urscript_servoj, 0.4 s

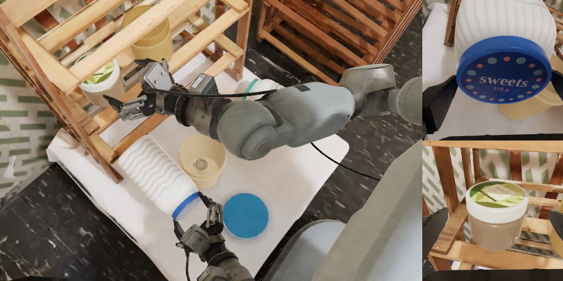R joints -30 70 -25 115 55 -30 66, 586 17 437, 95 11 -28, 11 -99 1, 100. L joints 79 -42 17 -119 -53 -15 -30, 362 90 190, 84 -33 -43, -12 -89 44, 87. Camera 179 222 1057, 26 -32 -91, -77 -63 0
servoj([-0.5207, 1.2189, -0.4372, 2.0062, 0.9543, -0.5171, 1.1501]) # right
rq_move(2) # right
servoj([1.3869, -0.7400, 0.3017, -2.0760, -0.9230, -0.2618, -0.5151]) # left
rq_move(33) # left

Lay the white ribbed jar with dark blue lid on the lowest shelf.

rq_move(0) # right
servoj([1.0867, -1.0751, 0.3666, -2.0442, -0.8547, 0.1725, -0.8252]) # left
rq_move(136) # left
